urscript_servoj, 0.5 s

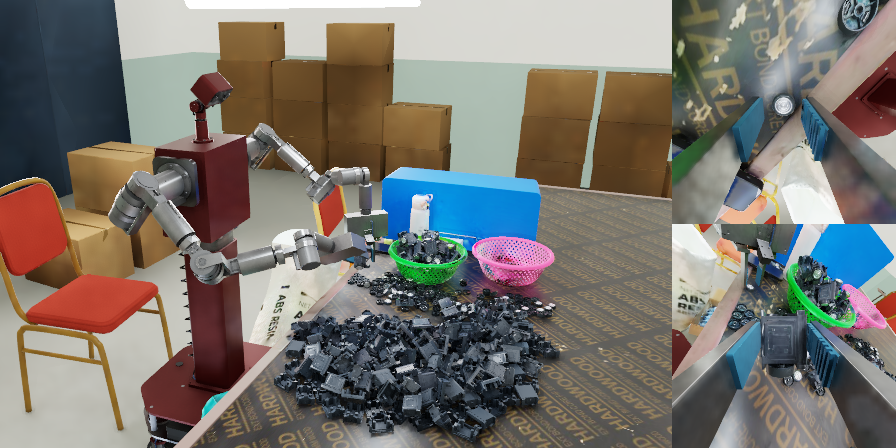R joints -39 77 50 -66 83 60 -82, 525 -11 141, 25 83 -50, 90 -1 43, 40. L joints -141 -87 142 -75 -40 103 5, 480 228 33, 5 -2 -100, -83 -55 -3, 34. Camera 1034 -1616 863, -32 88 -34, 94 34 0
servoj([-0.6738, 1.3379, 0.8787, -1.1443, 1.4466, 1.0505, -1.4339]) # right
rq_move(118) # right
servoj([-2.4610, -1.5251, 2.4835, -1.3081, -0.6905, 1.8057, 0.0954]) # left
rq_move(136) # left

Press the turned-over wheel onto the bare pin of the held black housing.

servoj([-0.6803, 1.3379, 0.8898, -1.1253, 1.4718, 1.0550, -1.5573]) # right
rq_move(255) # right
servoj([-2.4583, -1.5265, 2.4844, -1.3031, -0.6895, 1.8040, 0.0973]) # left
rq_move(137) # left
